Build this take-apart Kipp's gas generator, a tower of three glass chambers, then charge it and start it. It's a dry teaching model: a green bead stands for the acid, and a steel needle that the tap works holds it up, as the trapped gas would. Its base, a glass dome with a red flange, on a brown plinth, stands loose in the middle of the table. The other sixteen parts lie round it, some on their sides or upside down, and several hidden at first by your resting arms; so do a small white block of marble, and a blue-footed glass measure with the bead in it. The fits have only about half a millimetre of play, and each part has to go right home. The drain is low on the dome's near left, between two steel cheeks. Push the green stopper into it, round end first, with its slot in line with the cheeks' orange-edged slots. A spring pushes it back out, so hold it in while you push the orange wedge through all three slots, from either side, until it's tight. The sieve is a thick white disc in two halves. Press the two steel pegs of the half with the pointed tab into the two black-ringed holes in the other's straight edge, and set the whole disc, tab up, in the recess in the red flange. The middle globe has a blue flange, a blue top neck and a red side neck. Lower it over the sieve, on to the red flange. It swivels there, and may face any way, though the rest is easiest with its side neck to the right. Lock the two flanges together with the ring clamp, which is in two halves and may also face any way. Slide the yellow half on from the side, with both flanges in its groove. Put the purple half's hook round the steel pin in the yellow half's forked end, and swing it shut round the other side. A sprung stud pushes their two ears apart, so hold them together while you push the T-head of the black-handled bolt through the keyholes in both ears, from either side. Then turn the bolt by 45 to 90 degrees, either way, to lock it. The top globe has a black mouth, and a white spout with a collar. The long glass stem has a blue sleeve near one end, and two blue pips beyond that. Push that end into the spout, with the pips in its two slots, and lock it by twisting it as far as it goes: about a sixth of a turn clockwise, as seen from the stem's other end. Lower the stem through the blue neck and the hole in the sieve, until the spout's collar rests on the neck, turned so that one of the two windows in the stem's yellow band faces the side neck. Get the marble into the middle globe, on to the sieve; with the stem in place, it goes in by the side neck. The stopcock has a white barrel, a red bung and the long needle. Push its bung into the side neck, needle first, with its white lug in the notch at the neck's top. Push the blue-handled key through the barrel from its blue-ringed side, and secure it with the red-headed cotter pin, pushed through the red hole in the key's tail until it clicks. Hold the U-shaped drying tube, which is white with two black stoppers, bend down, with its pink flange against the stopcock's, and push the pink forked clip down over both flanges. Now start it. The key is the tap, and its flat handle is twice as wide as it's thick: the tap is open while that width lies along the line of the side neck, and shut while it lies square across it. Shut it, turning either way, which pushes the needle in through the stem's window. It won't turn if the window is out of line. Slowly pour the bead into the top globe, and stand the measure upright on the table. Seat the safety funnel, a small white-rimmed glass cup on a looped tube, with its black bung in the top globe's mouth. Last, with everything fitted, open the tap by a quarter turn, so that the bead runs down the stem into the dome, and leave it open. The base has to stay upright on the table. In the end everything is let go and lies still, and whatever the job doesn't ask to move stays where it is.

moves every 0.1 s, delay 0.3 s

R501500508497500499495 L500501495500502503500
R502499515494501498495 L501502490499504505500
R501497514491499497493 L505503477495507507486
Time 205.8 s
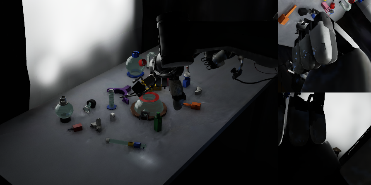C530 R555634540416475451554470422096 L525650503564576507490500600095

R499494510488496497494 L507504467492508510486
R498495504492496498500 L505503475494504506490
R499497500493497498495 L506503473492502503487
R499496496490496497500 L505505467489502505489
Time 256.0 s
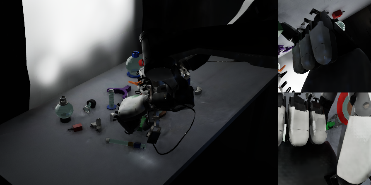C530 R502659539472589537569492572018 L499675496512566574401502514020

R486495494497498482490
R487494490496497482490
R489494488495497485490
R491494488495496488490
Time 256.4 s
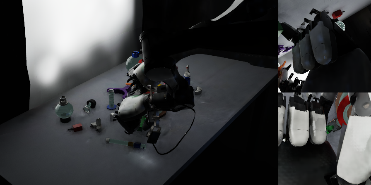C530 R497659539495593536565476572018 L499675496512566574401502514020

R493496490495497490490
R495497494497498493490
R496499494497498493490
R496500493496497492490
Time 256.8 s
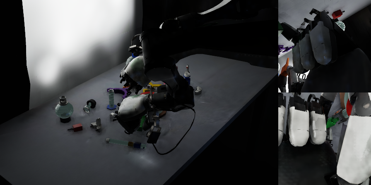C530 R494657536511595529557470577017 L499675496512566574401502514020

R496500492495497491490
R496499493496498492490
R497499496498499496490
R498500497
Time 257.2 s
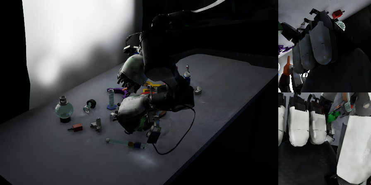C530 R493657533519595525550468580017 L499675496512566574401502514020

hold
hold
hold
hold
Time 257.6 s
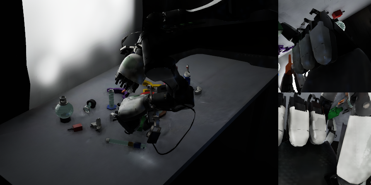C530 R492657532522595524548468582017 L499675496512566574401502514020

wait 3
L500500496499498500490
L499501493499497500490
L499501492499497500490
L499501494
L501500500
L502500504
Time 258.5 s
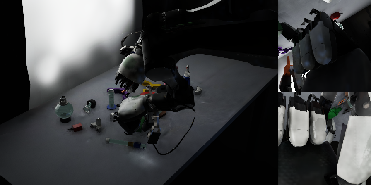C530 R492657532522595524548468582017 L498675495510567574401502512020

L502500506
L503500505
L501500502
hold
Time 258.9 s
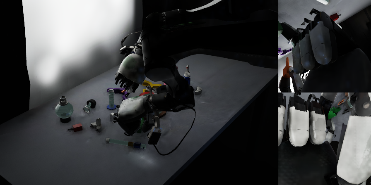C530 R492657532522595524548468582017 L499676495510567573401503511020

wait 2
L499499496
L498499492501499500490
L499500498
L501501504
L503500509
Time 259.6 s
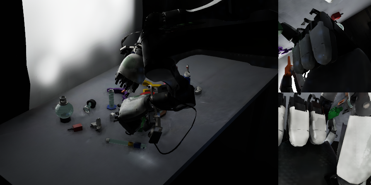C530 R492657532522595524548468582017 L499675496509566575401503510020

L505500512
L503500510
L502500509
L502500508
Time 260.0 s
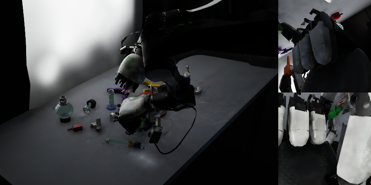C530 R492657532522595524548468582017 L500675497509566574401503510020

L502500507
L502500507
L502500507
L502499507
